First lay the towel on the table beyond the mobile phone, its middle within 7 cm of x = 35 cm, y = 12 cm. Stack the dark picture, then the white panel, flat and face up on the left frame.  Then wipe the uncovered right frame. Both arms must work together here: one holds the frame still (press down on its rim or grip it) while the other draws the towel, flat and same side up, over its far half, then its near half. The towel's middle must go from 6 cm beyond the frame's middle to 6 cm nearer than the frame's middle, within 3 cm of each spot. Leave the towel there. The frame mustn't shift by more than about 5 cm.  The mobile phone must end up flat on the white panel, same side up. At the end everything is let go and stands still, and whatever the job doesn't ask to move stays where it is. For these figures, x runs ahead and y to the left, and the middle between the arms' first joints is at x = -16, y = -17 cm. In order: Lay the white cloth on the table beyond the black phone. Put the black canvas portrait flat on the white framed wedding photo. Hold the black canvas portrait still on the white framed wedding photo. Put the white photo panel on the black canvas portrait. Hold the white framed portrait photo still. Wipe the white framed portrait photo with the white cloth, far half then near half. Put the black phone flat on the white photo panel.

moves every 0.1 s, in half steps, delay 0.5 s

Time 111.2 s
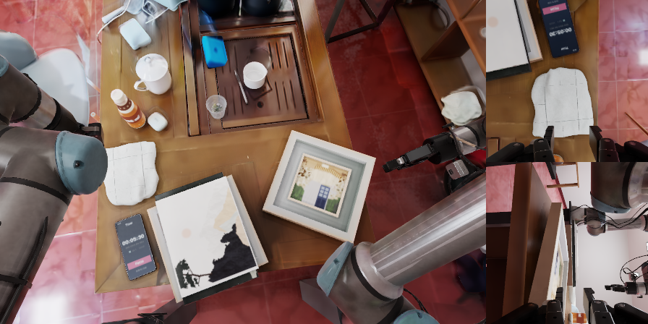C573 R599694305406513468486401498026 L413659304500600500401500486044

R492534497
R492532497
R494530497
R494528497
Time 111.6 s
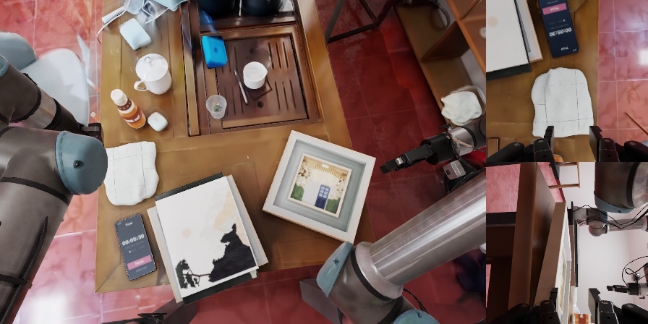C573 R599696305406514468486401498038 L413659304500600500401500486044

R490526497
R488524497
R487520494
R489516495
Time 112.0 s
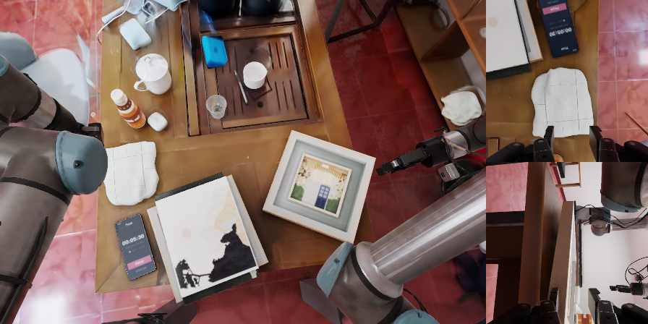C573 R598700305406514468486401498038 L413659304500600500401500486044

R487512494
R487508494
R487506494
R487506494
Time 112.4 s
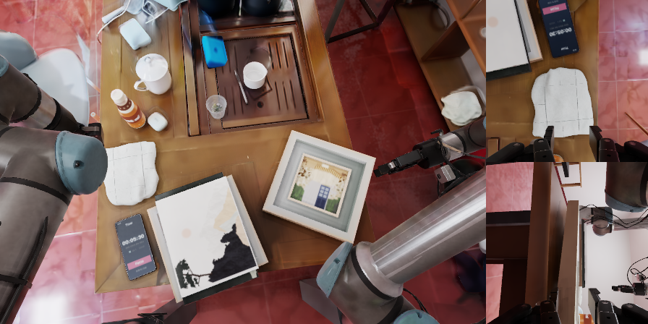C573 R597704304406514468486401498038 L413659304500600500401500486044

R486504496
R488502497
R490502497
R490502497
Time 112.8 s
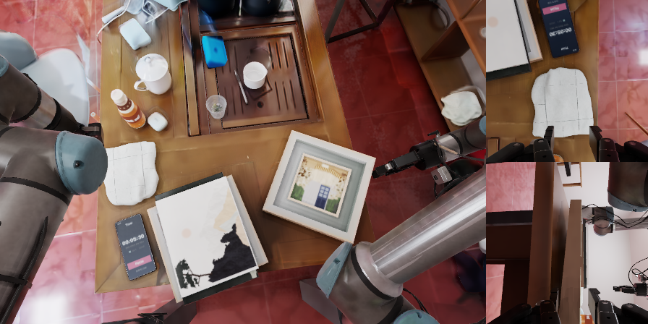C573 R595705304406514468486401498038 L413659304500600500401500486044

R490502497
R490502497
R492500497
R492500497
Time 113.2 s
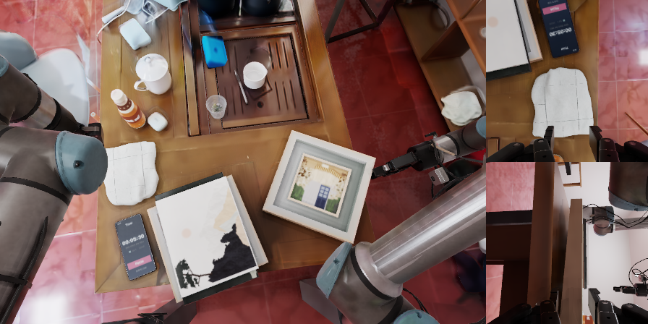C573 R594706303406514468486401498038 L413659304500600500401500486044

R492500497
R492502497
R492502497
R492502497
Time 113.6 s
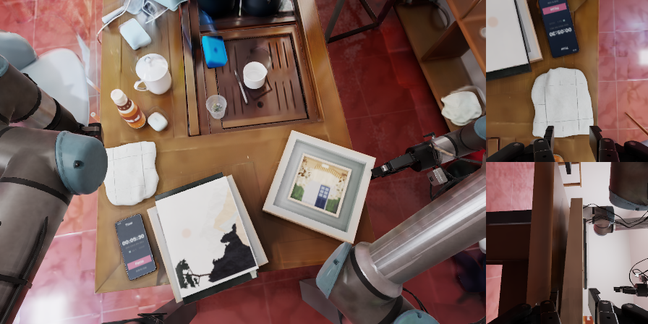C573 R593706303406514468486401498038 L413659304500600500401500486044

R490502497
R492500497
R494500499
hold
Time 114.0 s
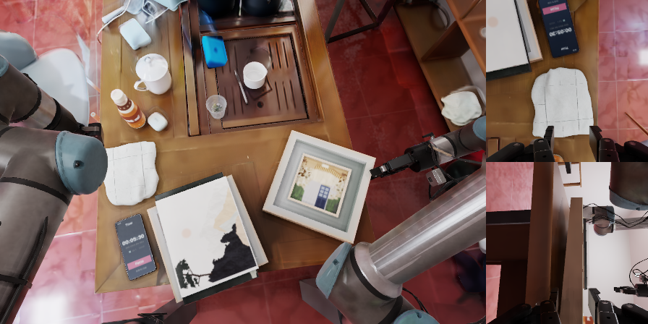C573 R592706303406514468486401498038 L413659304500600500401500486044

hold
hold
hold
R500500500500500500462
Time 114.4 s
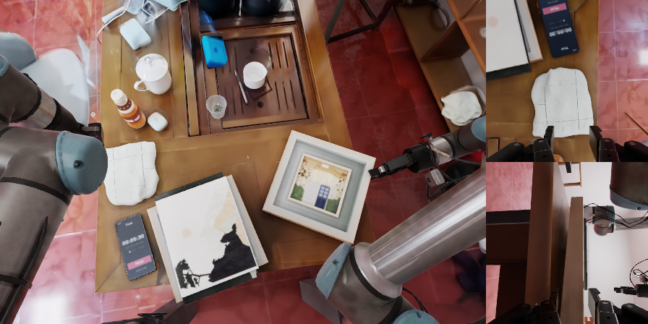C573 R591706302406514468486401498038 L413659304500600500401500486044

R500500500500500500462
R500500498500500500462
hold
R500500500500500500473
R500500500500500500473
